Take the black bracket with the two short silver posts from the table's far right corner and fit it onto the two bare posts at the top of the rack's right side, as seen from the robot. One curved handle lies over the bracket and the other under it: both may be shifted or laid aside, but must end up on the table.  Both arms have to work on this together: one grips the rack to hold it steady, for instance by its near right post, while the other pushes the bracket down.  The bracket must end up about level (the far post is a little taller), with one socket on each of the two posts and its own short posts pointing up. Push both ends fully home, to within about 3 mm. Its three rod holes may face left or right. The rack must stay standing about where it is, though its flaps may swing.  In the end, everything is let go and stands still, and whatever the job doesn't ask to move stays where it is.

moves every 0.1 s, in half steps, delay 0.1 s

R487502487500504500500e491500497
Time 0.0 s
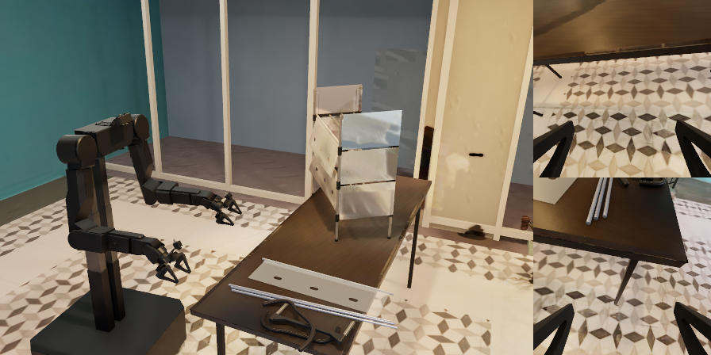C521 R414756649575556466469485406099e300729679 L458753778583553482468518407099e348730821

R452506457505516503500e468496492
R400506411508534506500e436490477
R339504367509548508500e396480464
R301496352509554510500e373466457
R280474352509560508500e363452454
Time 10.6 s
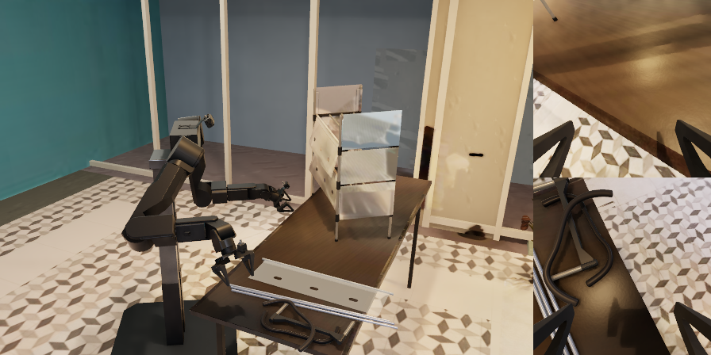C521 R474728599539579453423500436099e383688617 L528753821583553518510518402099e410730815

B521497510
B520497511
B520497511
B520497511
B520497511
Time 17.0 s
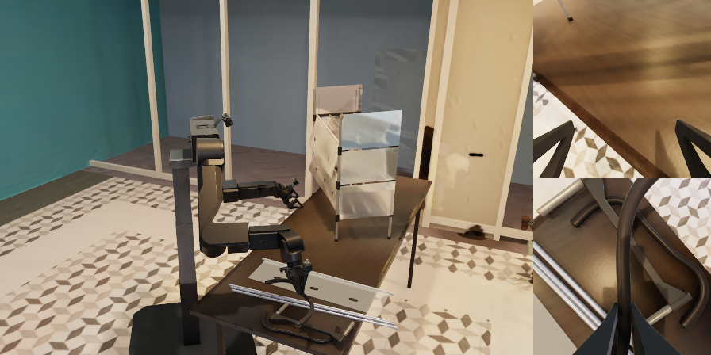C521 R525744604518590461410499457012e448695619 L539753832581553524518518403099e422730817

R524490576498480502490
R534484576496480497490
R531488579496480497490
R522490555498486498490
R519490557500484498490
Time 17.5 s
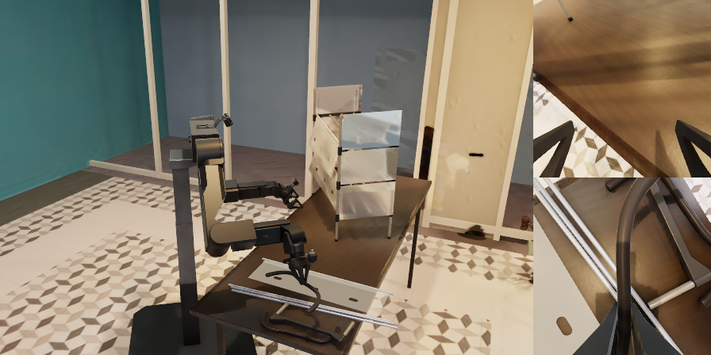C521 R529744621520590462417495445012e454695621 L539753832581553524518518403099e422730817

R520492565498484500490
R527492581498480500490
R523492560500486498490e528508514
R519494559500486498490
R517498569500484500490
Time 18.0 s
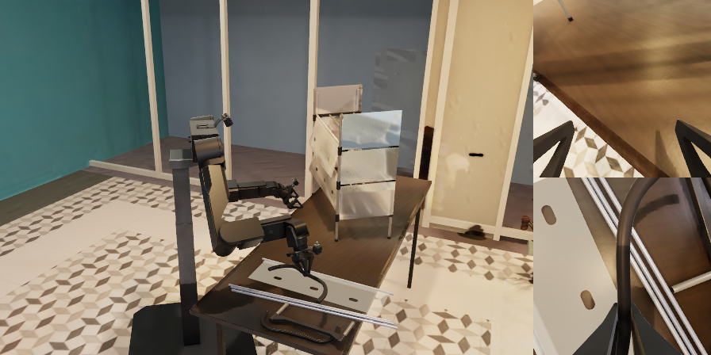C521 R533744634522590464423493436012e462696623 L539753832581553524518518403099e422730817

R527494583500480498490
R521492559501486496490
R517494558500488498490
R518494565498486500490e548490516
R527494581500480500490
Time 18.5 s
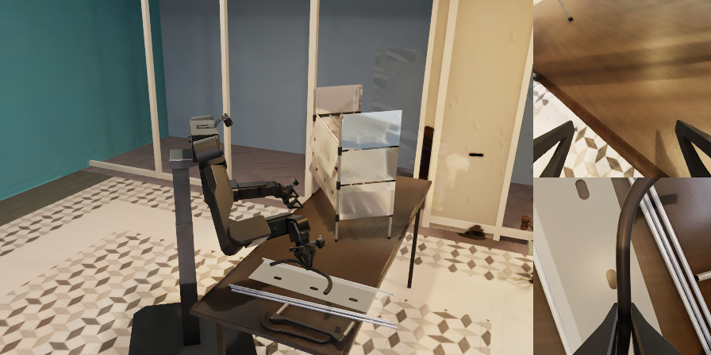C521 R537745648525591465430491429012e469697627 L539753832581553524518518403099e422730817

R517494558502486500490
R513498558500488500490
R516498564498484500490
R525496580500482500490
R516498552500490500490e542490523
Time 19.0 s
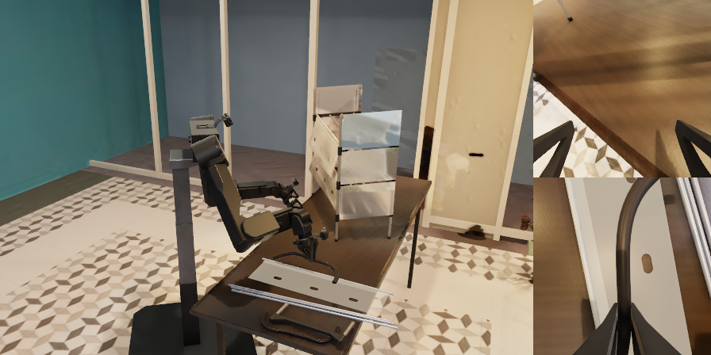C521 R541745664527591469441491420012e480695633 L539753832581553524518518403099e422730817

R517500546498490500490e542486523
R516500554498486502490
R524496566498484500490
R518498552500490500490
R517500550498490500490
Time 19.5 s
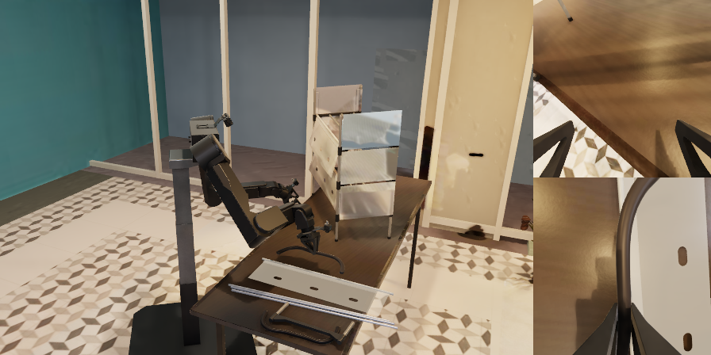C521 R545746679529592473450490414012e491694641 L539753832581553524518518403099e422730817

R520500553496488499490
R525500570498484500490e550484546
R516500554500488500490e540484534
R515498548498488502490
R520504553498488500490
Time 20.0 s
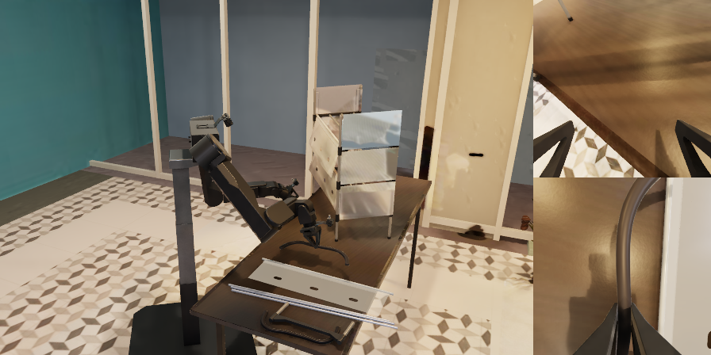C521 R549746693530592475460489409012e500693651 L539753833581553524518518403099e422730817

R522508565498488500490
R517520567500488502490
R518532552498488502490
R511548527
R500554512
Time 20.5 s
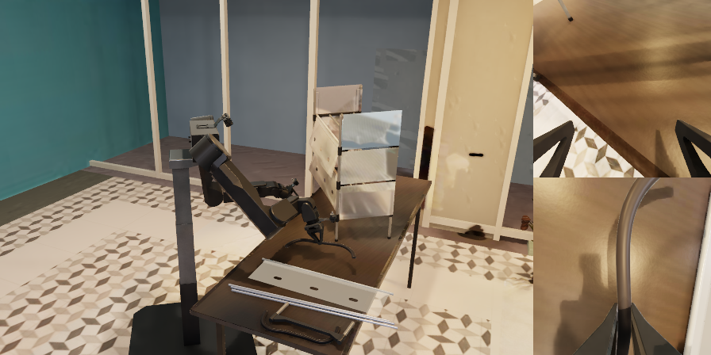C521 R555750708534591477471487405012e503695661 L539753833581553524518518403099e422730817

R488558498501504506490
R485552493499502506490
R491538494
R490532498
R489530496
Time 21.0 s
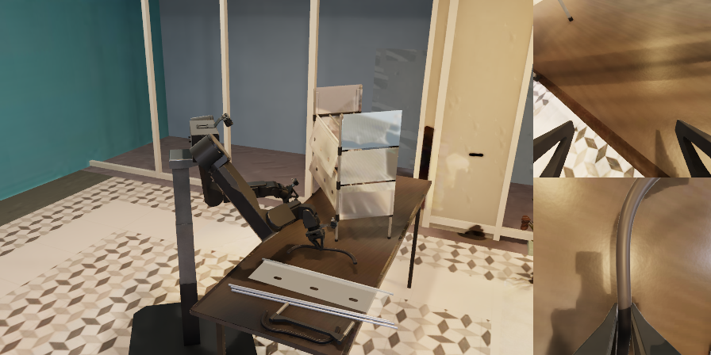C521 R555758709534591477472487405012e500702665 L539753833581553524518518403099e422730817

R488528498
R491526496
R491528496e476526508
R489528496e474528507
R487522495
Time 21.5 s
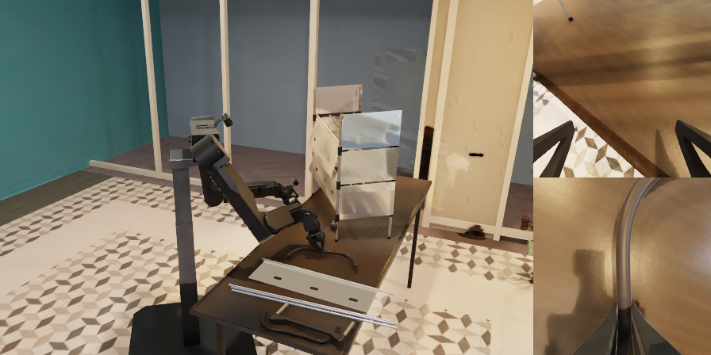C521 R556762709534591477472487405012e498705666 L539753833581553524518518403099e422730817

R489514496
R493506495
R495506495
R495506495
R493506496
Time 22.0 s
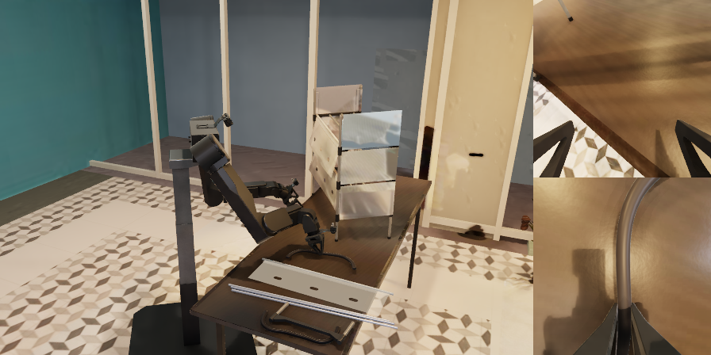C521 R555764709533592477471487405012e496706667 L539753833581553524518518403099e422730817

R493506496
R496504499
hold
hold
hold
R500500500500500500533
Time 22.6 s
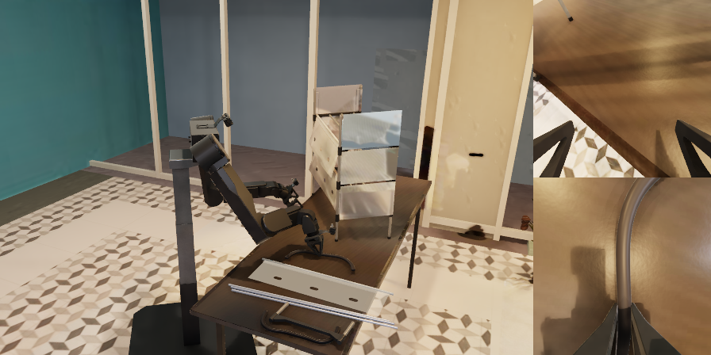C521 R554765709532592477471487405012e495707667 L539753833581553524518518403099e422730817

R500500500500500500533
R500500500500500500527
R500500500500500500507
hold
hold
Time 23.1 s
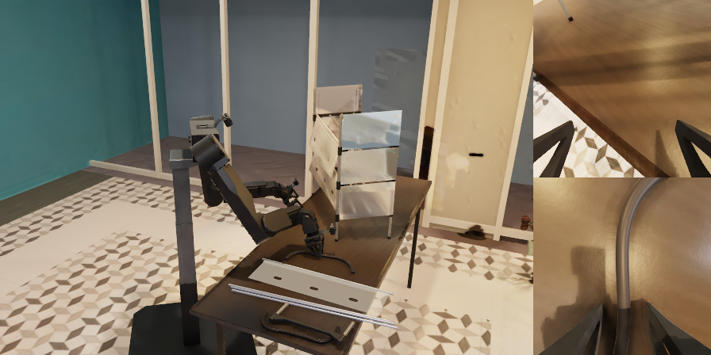C521 R554765709532592477471487405042e496706666 L539753833581553524518518403099e422730817

hold
R499458496 L505462474497504493500
R498414491500498500500 L508424449497510485500
R501414472501484496500 L514402442496512479500
R509430453501478494500 L510418439495512483500
R483464442502478502500 L505434444494510487500
R478484465501486504500 L501460462496506491500
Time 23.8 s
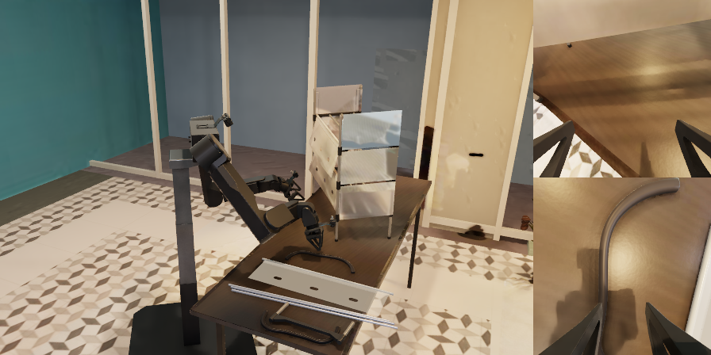C521 R552753702532592479479485403042e498698656 L541738825587545519513515402099e422730815

R475490462501486506500e487472444 L504458460496506491500
R472490456502478509500e481464433 L503452456496508491500
R469482429499474506500 L506432446494510487500
R477488442497486504500 L506450460496508489500
R474492456501486504500 L506450460496508489500
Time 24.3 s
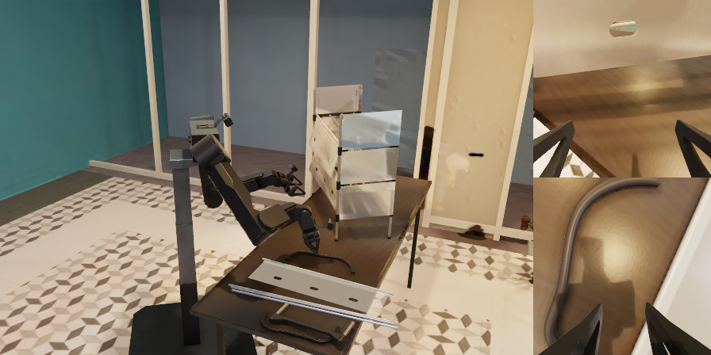C521 R547751689529594483494484402042e492691640 L542727817591539513510511401099e423731813

R471490462505476507500 L509442457496508489500
R463486428500476508500 L510424447495510485500
R478486437497490504500 L510442461496508487500
R479486451499488504500 L509444463498506489500
R471490462503476507500e472452454 L509442457496508489500
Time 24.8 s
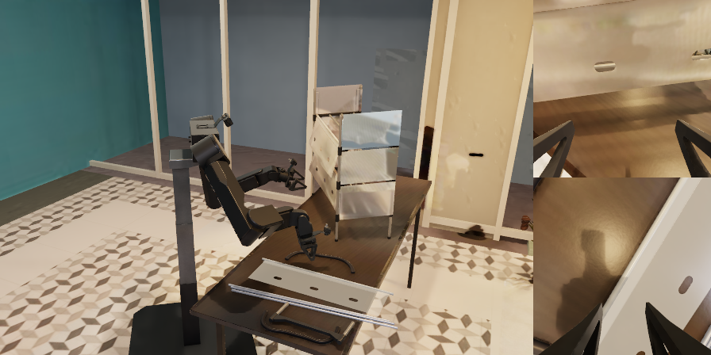C521 R541750676526596487510484402042e484683626 L543717809594533508505508400099e426731811

R463488430498476508500 L510420447495510483500
R478486437495488505500 L507442465496506487500
R473492452499488506500 L507446463496508489500
R469494461505478507500 L507442456496508489500
R462490425498478510500 L510422449497510485500
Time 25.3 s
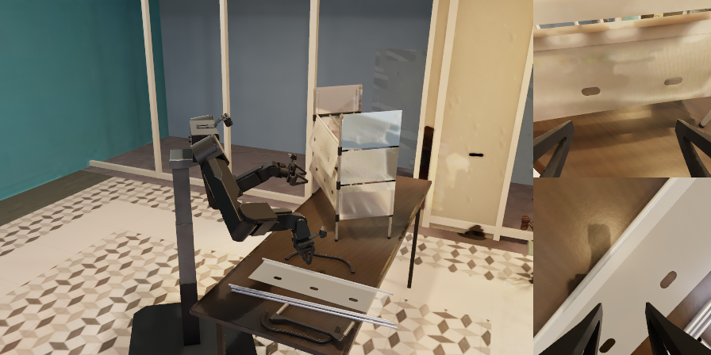C521 R535749666522597493529487405042e477673617 L544705801596526502501506400099e430731808

R480486435495490505500 L505442462498508487500
R484488448497488504500 L505444466498506489500
R473496450500480508500 L506442460496508489500e530492502
R464494413496482511500 L508422447495510483500e543490500
R481492423493494505500 L505442464498508487500
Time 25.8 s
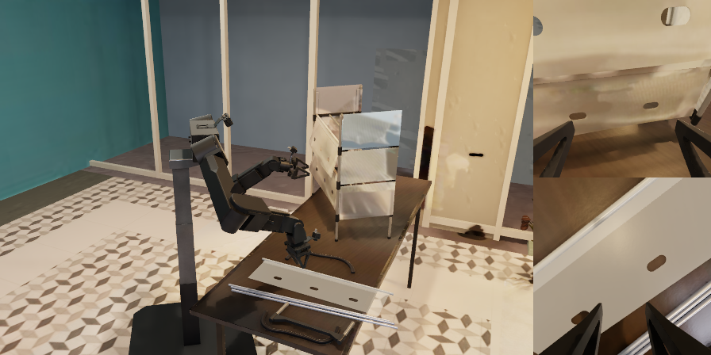C521 R528747655518598497547489413042e471661611 L546692792598518496496503400099e437730806

R479496433495492505500 L502448468498506489500
R470500443500480510500 L504444460496508489500
R461498417496482511500 L506422448497510485500
R478494424493494507500 L503442464498508489500e537486507
R475496432495490507500 L503446466498508489500e536486513
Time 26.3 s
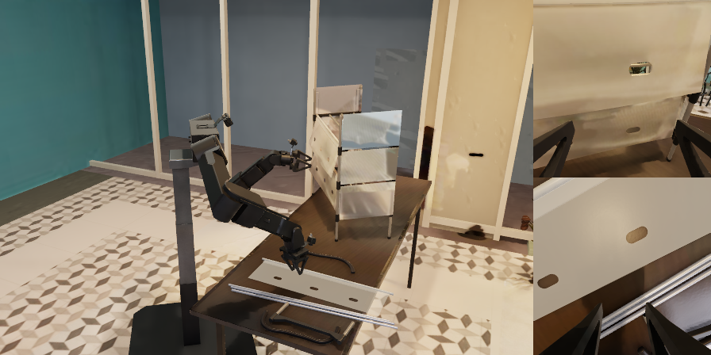C521 R524745642514599499560491420042e466649607 L547681785599511491491502400099e444729805

R471500439498482510500 L504444458498510489500
R464496413494482511500 L505428456497508485500
R479494422491492504500 L503446466496506489500
R478494426493490505500 L501448462498508489500e537482507
R468498435498480510500 L503444462498508489500e546476515
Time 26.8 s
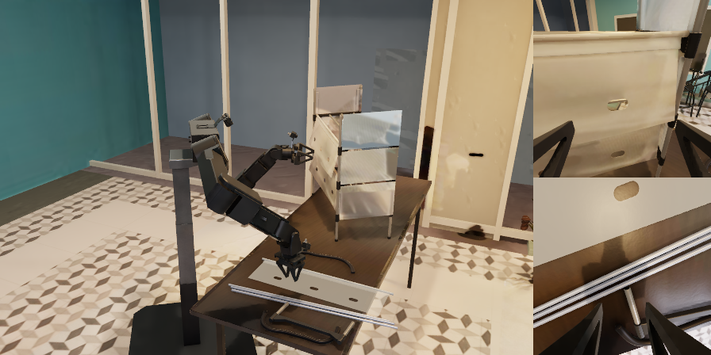C521 R518744627509600499572493431042e463641606 L549668776599502486486500401099e453725804

R464496413494482511500 L504428450501512486500
R478492424491492506500 L502452470500506490500
R477492430493492505500 L502456468498506491500
R470496433498482508500 L502446458496508489500e546472503
R462494413494482511500 L506428448496510487500e560462506
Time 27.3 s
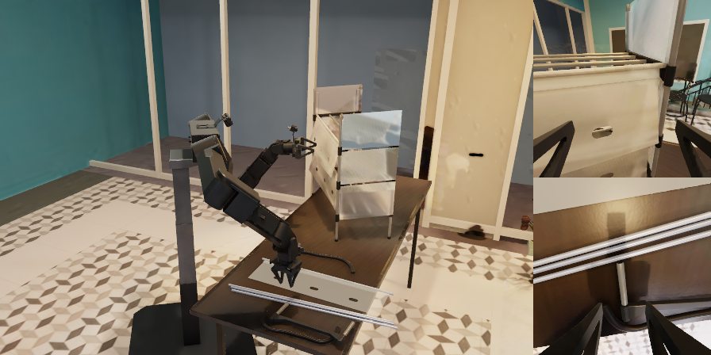C521 R512743615503600501583498444042e462637605 L550656769598494481481499402099e462721804

R478490426493492505500 L504450460502510490500
R487492461 L506460469500506492500
R491498486 L508458461497508493500
R491500492 L508442451496510491500e553460500
R491500492 L505450464498508491500e546460515
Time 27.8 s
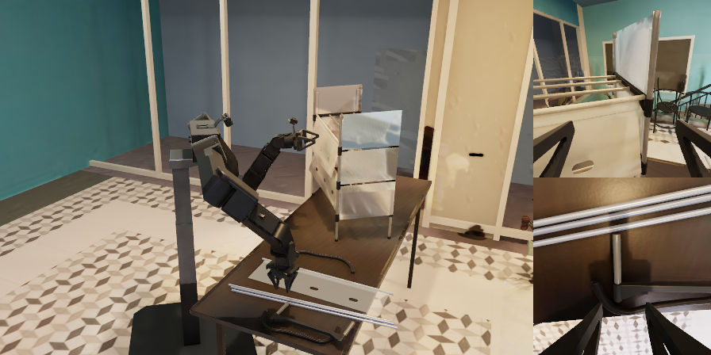C521 R509742606501600499586499450042e461635605 L551643761596485476475498403099e471715803

R491502492 L504466470503506493500
R493500493 L508478481501504496500
R495498493 L507478475501504496500e527472509
R499498496 L505472474499504494500e531468516
L501476476503506494500
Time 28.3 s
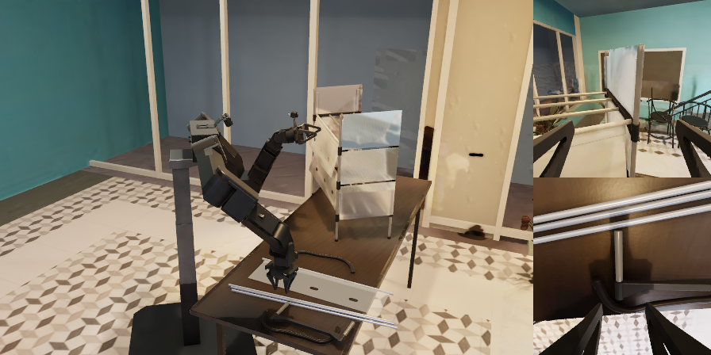C521 R508742605500600499586500450042e461635605 L551634755594479472471498404099e479708804

L506490489
L506492491500502498500
L504488489e517478518
L505490487e520474520
L503486484505502497500
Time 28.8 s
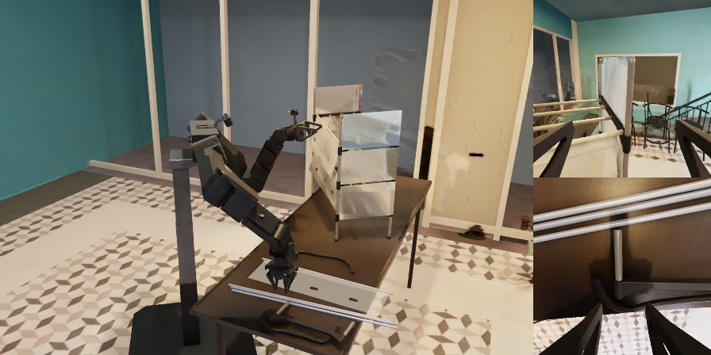C521 R508742605500600498586499450042e461635605 L552630752593476471469498405099e483704806

L503494493
L503502493
L503502494
L503502494
L501502494
L501500496
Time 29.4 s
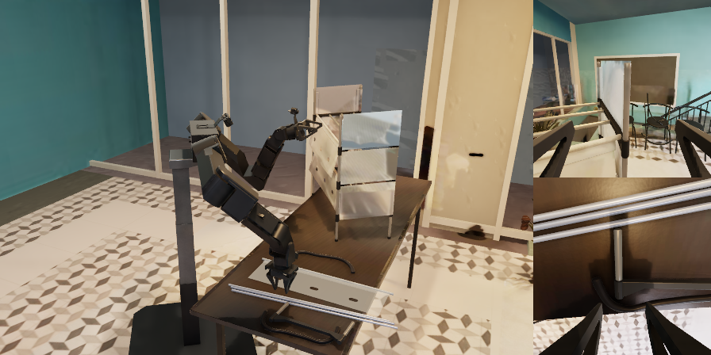C521 R508742605500600498586499450042e461635605 L552629751592476470469499405099e485702807

hold
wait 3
R496530499
R490558500
R485564503
R488564512
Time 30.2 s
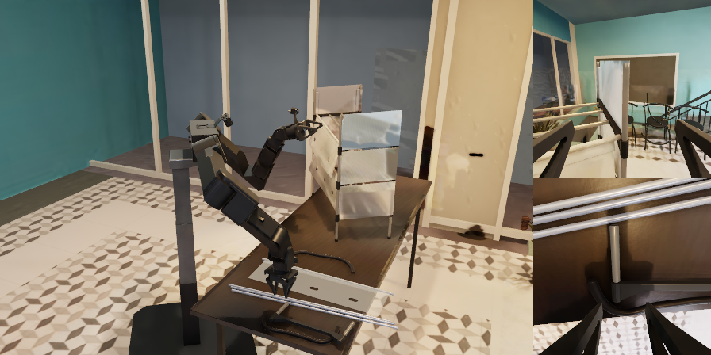C521 R507748604500600498586499450042e462638606 L552629751592476470469499405099e485701807

R495556503
R494546501
R493540503
R500534502
R502532500
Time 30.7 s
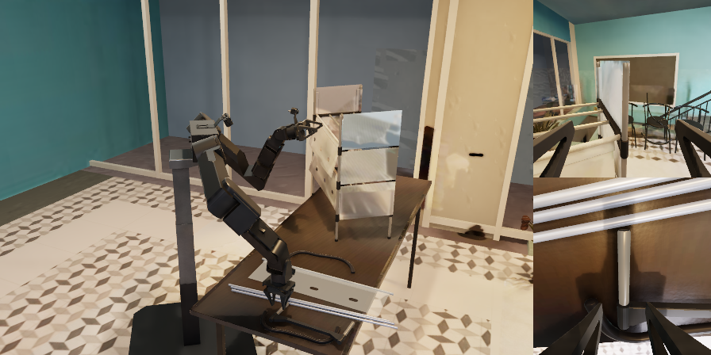C521 R506759604500600498586499450042e465647606 L552629751592476470469499405099e485701807

R499522506
R499518504
R500516502
R499520504
R498522508
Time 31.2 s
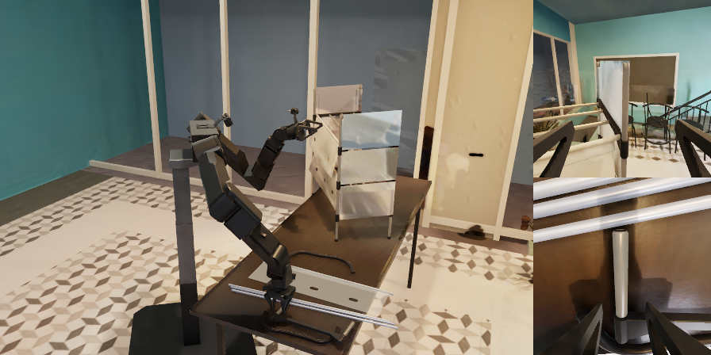C521 R506763604500600498586499449042e466650607 L552629751592476470469499405099e485701807

R499522506
R499520504
R499512504
R499506504
R499504504
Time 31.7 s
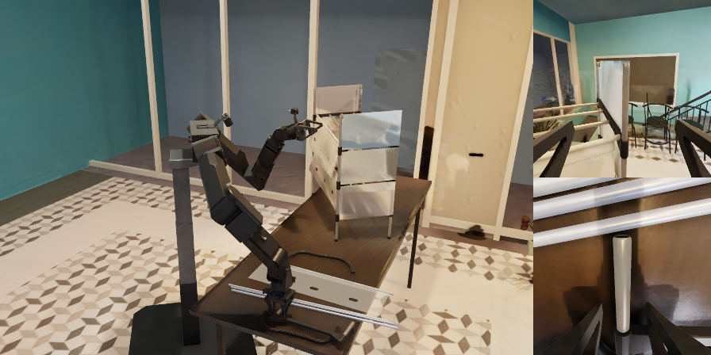C521 R506766604500600498586499449042e467653608 L552629751592476470469499405099e485701807

R499504504
R499504504
R499504504
R499504504
R499504504
R499504504
R499504504
R499502504
R499504504
R499504504
R499504504500500502460
R499502504500500502460
R501504504500500500471
R503502507500500498490
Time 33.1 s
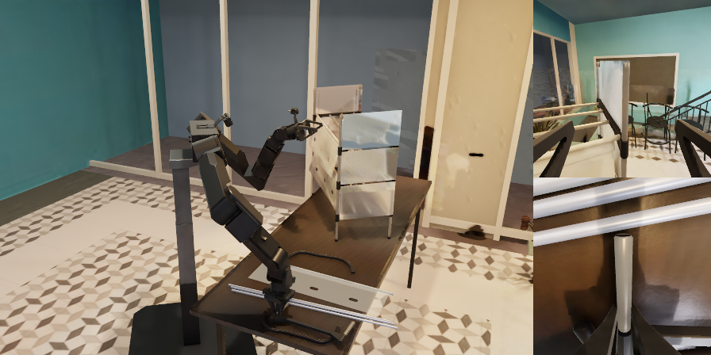C521 R506766604499600498586500450012e467653608 L552629751592476470469499405099e485701807

R501500504500500498490
R501498504500500500490
R501474504
R501448506
R503404507
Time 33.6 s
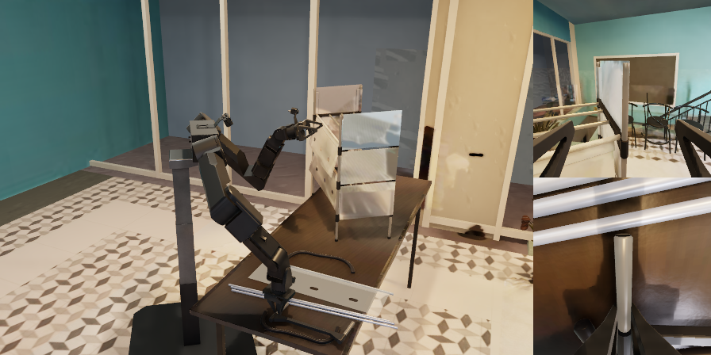C521 R505766605498600498586500449012e466652607 L552629751592476470469499405099e485701807

R505370497
R513404496
R517454507501498494490
R516490521505498495490
R514492521505498497490
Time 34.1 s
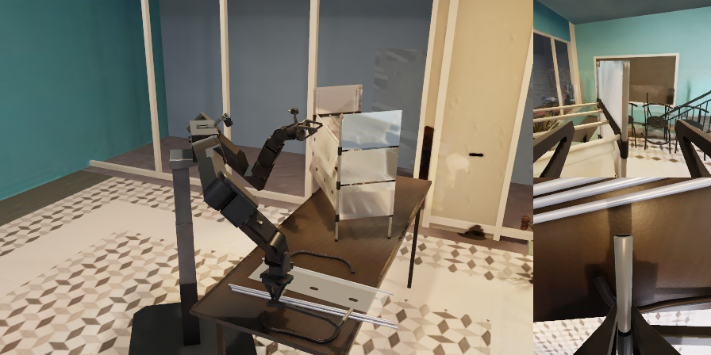C521 R503750602497600496586501449012e462639606 L552629751592476470469499405099e485701807

R514488513
R514486511
R514488511
R509490506
R506494503
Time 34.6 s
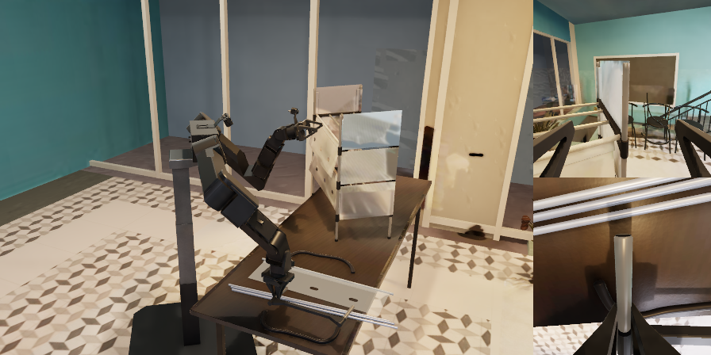C521 R504749604498600497586500450012e462639606 L552629751592476470469499405099e485701807

R502496498
R502496498
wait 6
R511476514507498497490
R523452529513494496490
R533434531516494493490
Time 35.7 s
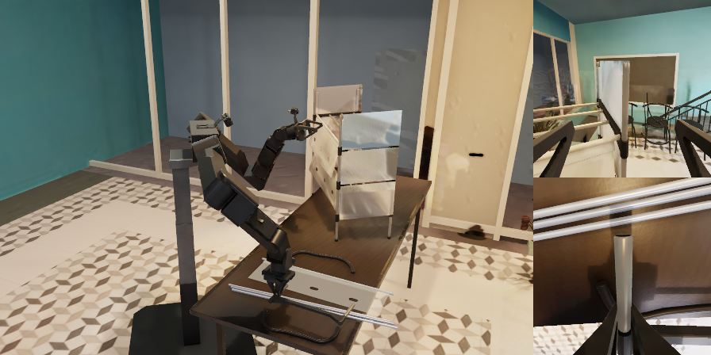C521 R505748606498600499586502450012e462638605 L552629751592476470469499405099e485701807

R525456519509498494490 Le506486520
R519462520509496498490 Le508484522
R520456532513494498490
R534440535516494493490
R523456519509496494490
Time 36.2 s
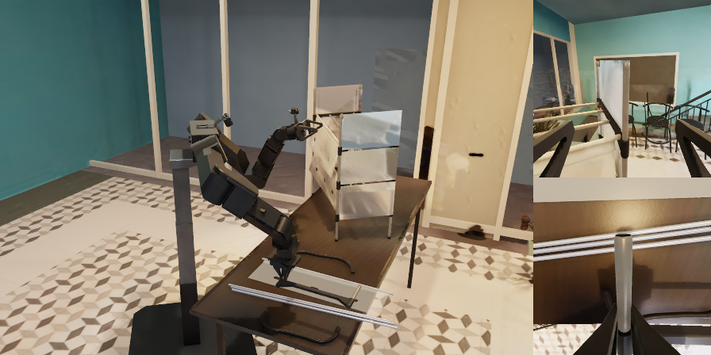C521 R512734614501599512589505455012e459633605 L552629751592476470469500405099e486699810

R521460516507498495490
R521454530513496498490 Le506486520
R534440537515494495490 Le508484520
R524460521509496494490 L499498496
R523462517509498494490
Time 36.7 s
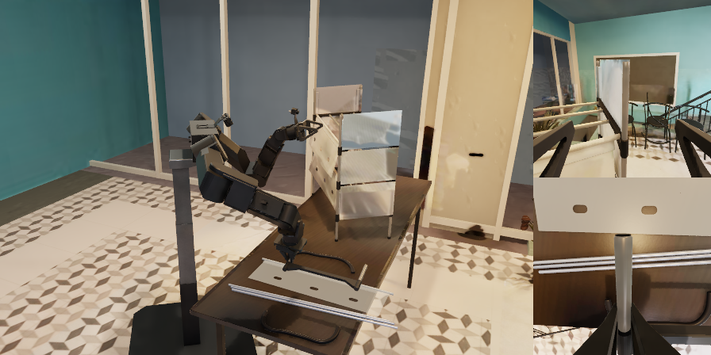C521 R517721621503597523591507459012e457631605 L552629751592476470469499405099e487698812

R520454522511496498490
R535438529515496495490
R529462516509498494490
R528470514509500496490 Le505486515
R526462525513498498490 Le505486517
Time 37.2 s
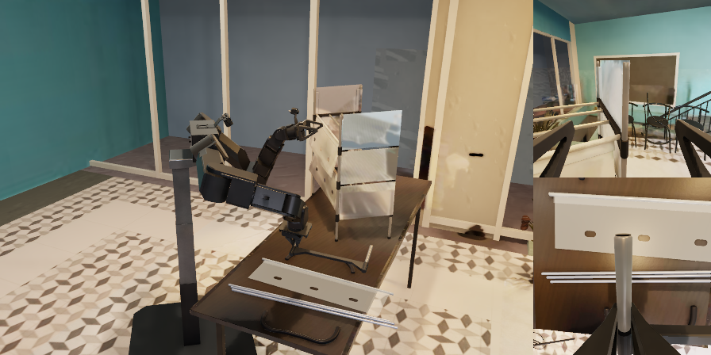C521 R521709627504595532593508464012e456631605 L552629751592476470469498405099e487698812

R540446534518496493490
R528468516511498496490
R527470518511500496490
R528460524513498498490
R538446534518496493490
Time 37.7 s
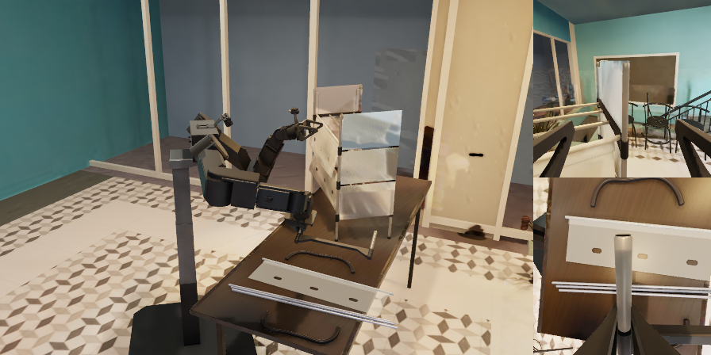C521 R526697634505591542594509469012e457634604 L552629751592476470469499405099e488696814

R529470520511500494490
R525470517509500498490 Le502492513
R526458523513498498490 Le504490513
R537446540519496496490
R524476523510498500490 L500494502
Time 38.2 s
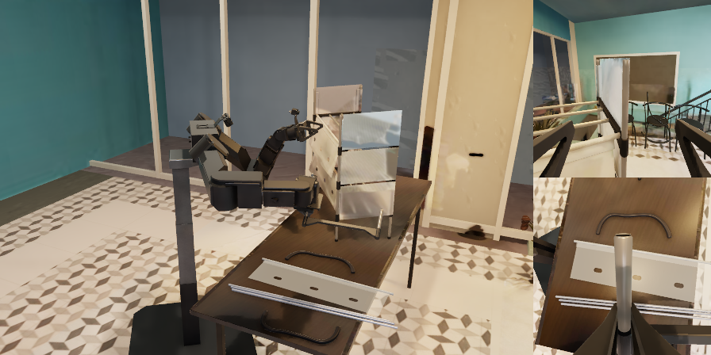C521 R532683641507585552596508473012e460638605 L553630751592477470469499405099e488695815

R524476523511498498490
R525466527512498500490
R535450539517496497490
R525474529511496498490
R523476527510496500490
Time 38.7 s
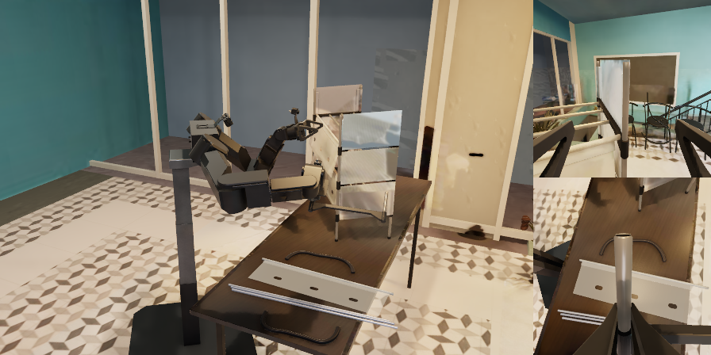C521 R538671649508578562597507478012e465641606 L553629751592476470469499405099e488695815

R525466529512496500490e530480512
R535448538515496497490
R526472525510498500490
R525478527508498502490
R526466532512498502490 Le502492509
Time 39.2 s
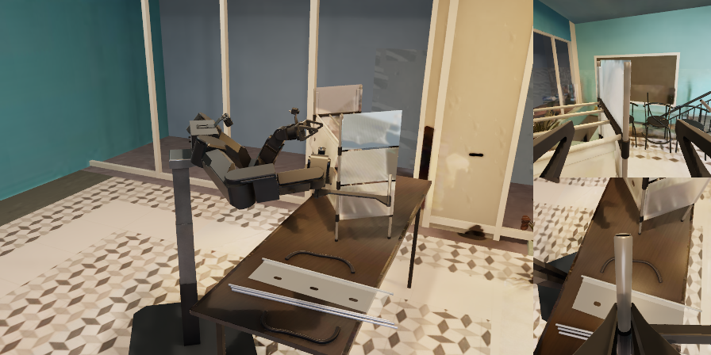C521 R542661656507572569598507483012e471638609 L553629751592476470469499405099e488694815

R534446543515496497490 Le502492511
R527472530508496500490
R525474529510496500490
R528464532512498500490
R534450543515496497490
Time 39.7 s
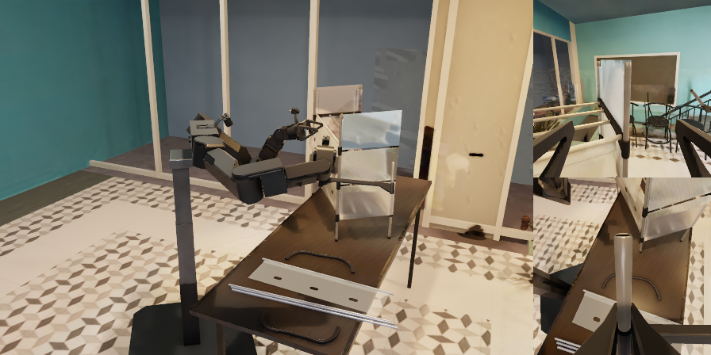C521 R546652663505565576599507487012e477635611 L553629751592476470469499405099e488693816

R526466534509496498490e531474520
R526468532510498500490e525472519
R528482532510498500490
R524490525508498500490
R515486515
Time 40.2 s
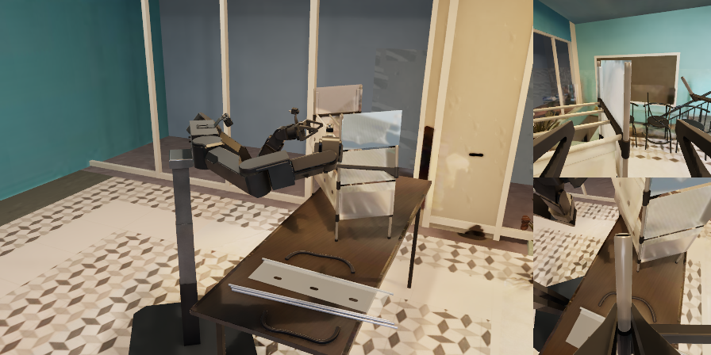C521 R551641673505556583600504492012e483631615 L553629751592476470469499405099e488693817

R519488520508498502490 L500524500e480506508
R519484518507500504490e520482512 L502502500e491486506
R516476511 L504490503
R511492504 L500482502e493482503
R512482500 L504492503e493484503
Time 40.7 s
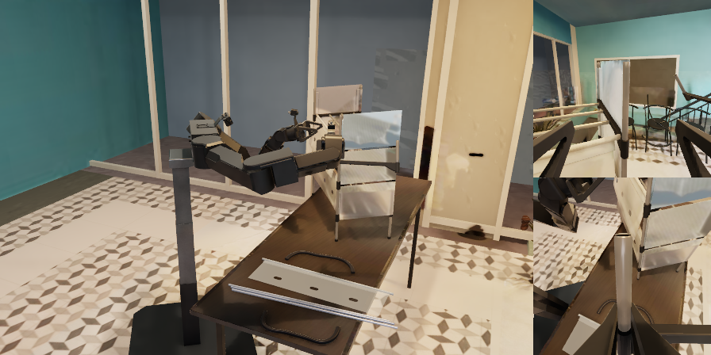C521 R553639676503553585600504494012e486629617 L552630751592474470469499405099e488693817

R518474522506498501490 L518484500502500500479e498476498
R518464522506498501490 L518488500502500502479e500480498
R524476535508496500490 L531496498500498502489
R520476520506498501490 L527496499e499478494
R514470511 L520498502
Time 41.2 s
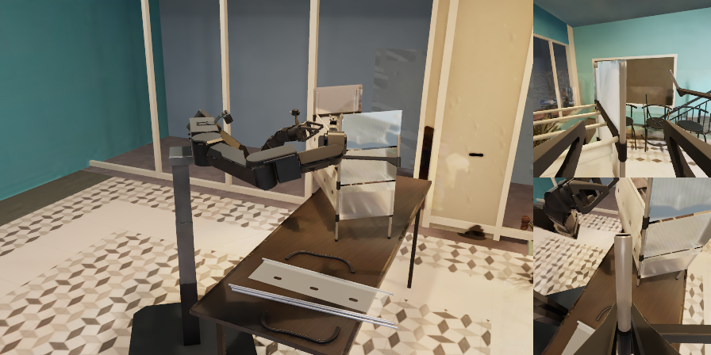C521 R555634680502549587600503496012e488626619 L554630750591474469468501405076e487692817

R520474520508500502490 L525494497e501478494
R519470518508500502490 L524494494501500506500e501474494
R515470515 L518490500
R511474506 L510494500e499484496
R520474520508500502490 L525496495501498506480e504478491
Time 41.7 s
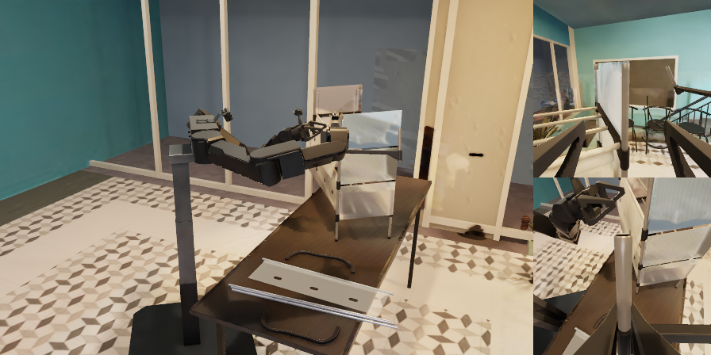C521 R556630683501546589600502498012e491623621 L557629749591473469468501405077e487690817

R519476520508500502490e524504515 L524492494501498504480e507474493
R515474517e518510510 L517490495500498502489
R518486524508496502490 L520500492
R516476523507496504490e523504517 L524504492e501484494
R521454541510494500490e541524532 L533502490
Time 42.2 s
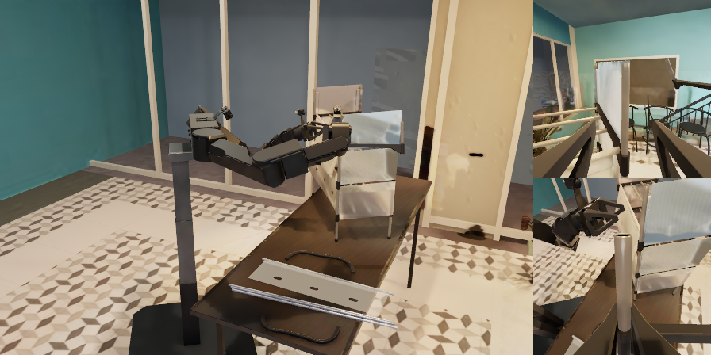C521 R558625685502542591600501497012e493625622 L560629748592474470469500405056e487688816

R519460526507498503490e535536529 L526498493e508480491
R523448539518494500490 L531492490501500504484
R526456544516494499490 L533490488500500500484
R534458547518496501490 L539500489500500502491
R526474536512496502490 L532506494
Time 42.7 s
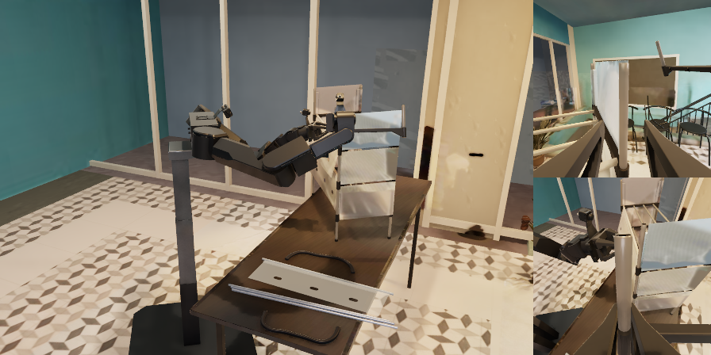C521 R562613695498533594600498502012e502630630 L566629745591474469468500405038e489685814

R524462533512496500490 L529502499
R527450538515496499490 L527498495
R534440547517494497490 L532498492
R525462540512494500490 L525498495
R528454536511498504490e528480544 L526498501500498508500e516474499
